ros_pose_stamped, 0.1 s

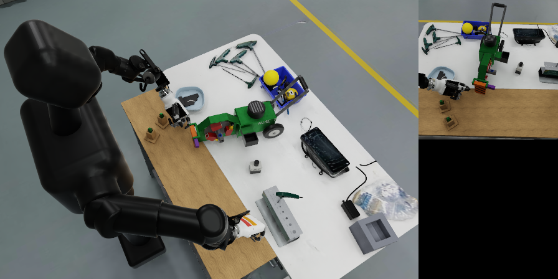R 364 -365 48, -2 9 -100, 99 12 -1, 13, tips -40 132 183, -44 169 202, -47 126 145, -65 132 133, -87 137 128. L 359 127 102, -10 -99 10, 56 -14 -82, 17, tips 36 112 196, 39 165 208, 41 119 149, 61 124 139, 84 127 136. Camera 92 -569 1270, 24 44 -86, 87 -49 0
right_pose: {position: {x: 0.3639, y: -0.3650, z: 0.0481}, orientation: {x: -0.661, y: -0.749, z: -0.027, w: 0.036}}
right_gripper: {position: 0.0130}
right_thumb: {thumb_x: -0.0402, thumb_y: 0.1315, thumb_z: 0.1829}
right_index: {index_x: -0.0444, index_y: 0.1691, index_z: 0.2021}
right_middle: {middle_x: -0.0465, middle_y: 0.1257, middle_z: 0.1449}
right_ring: {ring_x: -0.0650, ring_y: 0.1316, ring_z: 0.1328}
right_little: {little_x: -0.0874, little_y: 0.1368, little_z: 0.1284}
left_pose: {position: {x: 0.3593, y: 0.1270, z: 0.1023}, orientation: {x: 0.232, y: 0.630, z: -0.717, w: 0.187}}
left_gripper: {position: 0.0168}
left_thumb: {thumb_x: 0.0362, thumb_y: 0.1115, thumb_z: 0.1961}
left_index: {index_x: 0.0388, index_y: 0.1646, index_z: 0.2077}
left_middle: {middle_x: 0.0412, middle_y: 0.1190, middle_z: 0.1491}
left_ring: {ring_x: 0.0613, ring_y: 0.1239, ring_z: 0.1392}
left_little: {little_x: 0.0842, little_y: 0.1267, little_z: 0.1362}

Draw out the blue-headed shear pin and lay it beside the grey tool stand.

right_pose: {position: {x: 0.3518, y: -0.3825, z: 0.0301}, orientation: {x: -0.649, y: -0.761, z: 0.016, w: 0.000}}
right_gripper: {position: 0.0000}
right_index: {index_x: -0.0444, index_y: 0.1690, index_z: 0.2021}
left_pose: {position: {x: 0.3593, y: 0.1269, z: 0.1023}, orientation: {x: 0.232, y: 0.630, z: -0.717, w: 0.187}}
left_gripper: {position: 0.0220}
left_thumb: {thumb_x: 0.0362, thumb_y: 0.1116, thumb_z: 0.1961}
left_index: {index_x: 0.0388, index_y: 0.1645, index_z: 0.2077}
